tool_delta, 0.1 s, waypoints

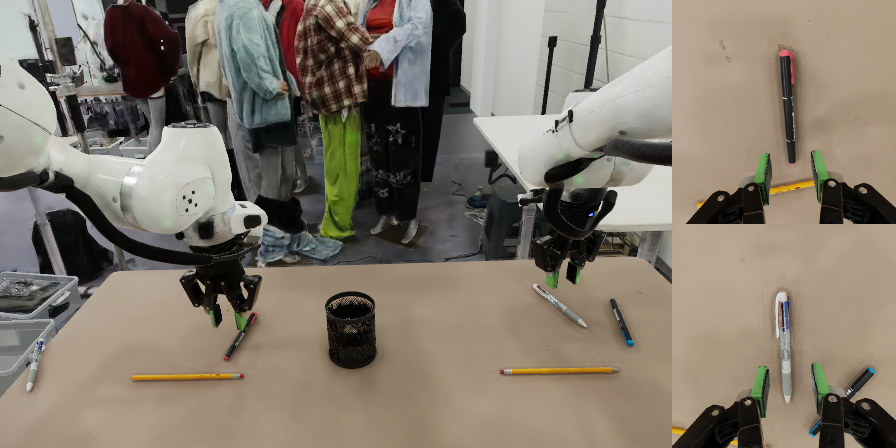R 392 496 764, -1 100 0, 96 1 29, 36. L -214 495 680, 0 100 0, 98 0 -22, 35. Camera 555, -3 43 90, 100 6 0

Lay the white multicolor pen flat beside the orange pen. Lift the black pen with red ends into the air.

R496495532500500500501 L500500530500500500501
